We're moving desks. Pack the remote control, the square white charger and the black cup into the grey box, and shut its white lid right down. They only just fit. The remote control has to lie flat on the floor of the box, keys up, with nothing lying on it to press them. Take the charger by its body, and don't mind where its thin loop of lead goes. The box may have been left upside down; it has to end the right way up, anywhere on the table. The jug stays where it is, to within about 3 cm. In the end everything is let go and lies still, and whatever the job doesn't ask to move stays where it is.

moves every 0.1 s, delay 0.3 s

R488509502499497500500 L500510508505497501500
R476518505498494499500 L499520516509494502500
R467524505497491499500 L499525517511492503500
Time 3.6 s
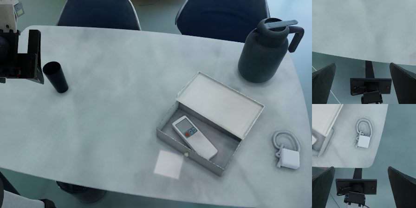C556 R597613332501589546600502494087 L421612346502587550600501495087

R465522503498492499500 L498523514513490504500
R467519502499494498500 L497520513514489504500
R467518502499495498495 L496521513513488504500
R468519502499495498495 L495522514513488504500
R469520503499495498500 L494523514512488504500
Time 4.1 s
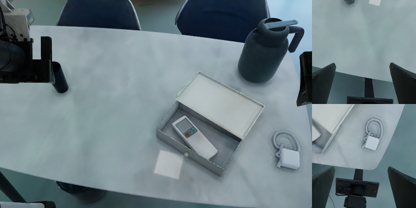C556 R585624335495591540600502509087 L422624356496578563600503502087

R468521503499495498500 L494522514513488504500
R468522504498495499500 L493521515513488504500
R468524505497495499500 L493521515513487504500
R468527506496494498500 L493521515513487504500
R467529506496494498500 L493522515513487504500
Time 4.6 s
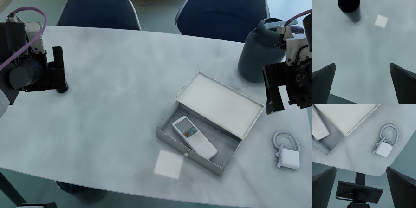C556 R570632337491592537598501522082 L422637364486565575599506514087

R468528505496494498500 L492523515513487504500
R468527505497494498494 L491526516512487504500
R467527506497494498494 L491531516510487504500
R467527505496494498500 L492531515509487504500
R467528505496494498500 L492531515509487504500
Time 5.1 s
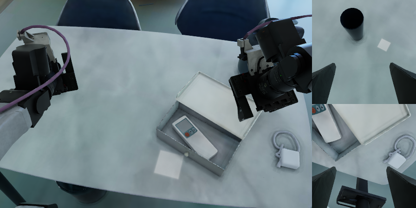C556 R556643340488594532594500534080 L422647374474546585596504527087

R467528506496493498500 L492530515510487505500
R467527506497493498500 L491530514510487505500
R466526506497493498500 L492529511508488504500
R467521507498493499500 L491525508506489504500
R469516509500494500500 L492518506505491503500
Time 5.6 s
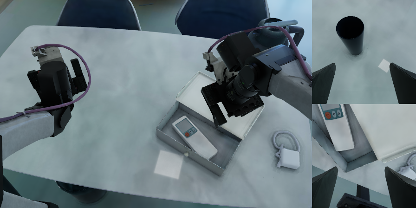C556 R542655342487596524589501545077 L422658383462528588592501539087

R472509511501495501500 L493514505504492503500
R480502509502497501500 L495508502502494503500
R483501509502497501495 L496505500500496502500
R483501509502497502495 L497499500500497502500
R482501509502497502500 L497497500
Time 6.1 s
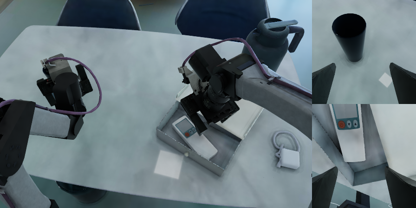C556 R533665343488598518585501553077 L420667387453520586588500548087

R483502507502497501500 L498497500
R484501507502497501500 L498497501
R485500507502497502500 L498497501
R485500507502497502500 L499497501
R485500507502497502500 L499497501
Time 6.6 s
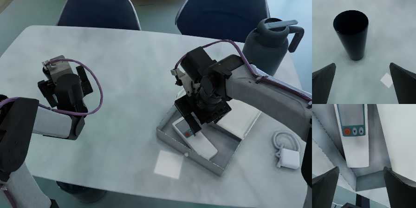C556 R529667344488598517583501555072 L420667386452520585587500549087

R486498507502497502500 L499497501
R489497506502498502500 L498497501
R491496506502499502500 L498497501
R491495505 L499498501
R491495505502499502500 L499498501
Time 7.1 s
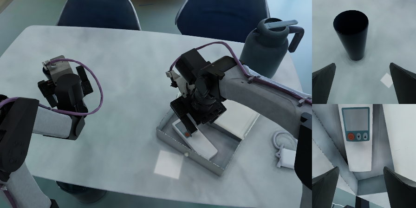C556 R527669345488598517582500557072 L420667386452520585587501549087

R491496505502499502500 L499498501
R491496505 L499498501
R491496505 L499498501
R491496505 L499498501
R492496505 L500498501
R492496505 L500498502
R493497503 L500498502
R494497503 L500498502
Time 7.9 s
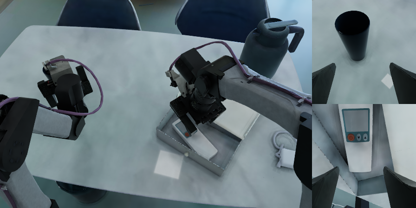C556 R527669345488598517582500557072 L419667386451520585587501550087

R494497503 L500498502
R494497503 L500498502
R494497503 L500498502
R494498502 L500498502
R495498501 L500498502
R496499501 L500498502
R496499502 L500497502
R497499502 L500497502
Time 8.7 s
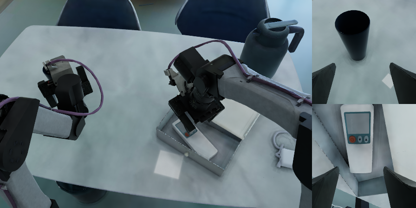C556 R526668346487598518582500557072 L419667386451520585587502550087

R497499502 L500497502
R497498502 L500497502
R497498502 L500497502
R496498502 L500497502
R496498502 L500497502
R495510501 L500498502
R495521500501498501500 L500497502
R497529496 L500498501
R502535490496498497500
R502532491496499497500
R502529492497499498500
R503525493497499498500
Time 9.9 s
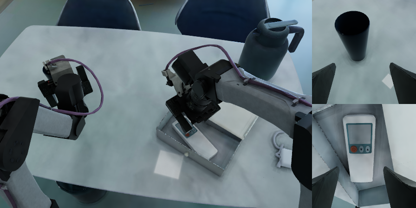C556 R524673348485597521581500558072 L420667386451519585587502550087

R504522493497500498500
R503520493497500498500
R504515493497500498500
R504514493497499499500
R503515493
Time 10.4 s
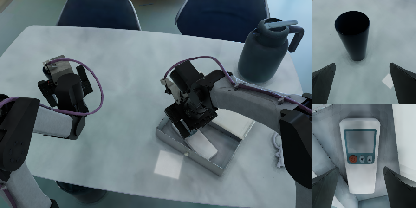C556 R523681348485597520581500559072 L420667386451519585587502550087

R504516493
R504518493497500498500
R504515493497500498500
R504512493497500498500
R505510493
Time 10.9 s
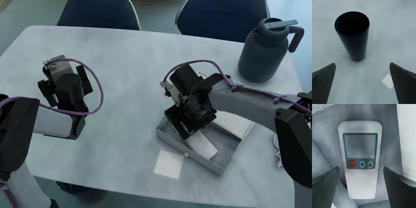C556 R523684348485597520581500559072 L420667386451519585587502550087

R505509493
R505509493
R505509493
R505509493
R505509493
R504508494
R502505497
R501503499
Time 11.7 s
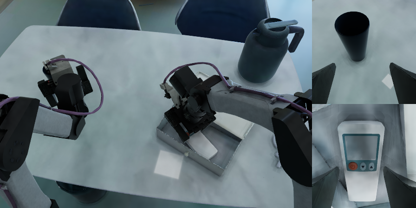C556 R523686347485597519581501559072 L420667386451519585587502550087

R501502500
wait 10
R501501499500500500460
R501501499500500500460
R500498500500500500460
R500498499500500500460
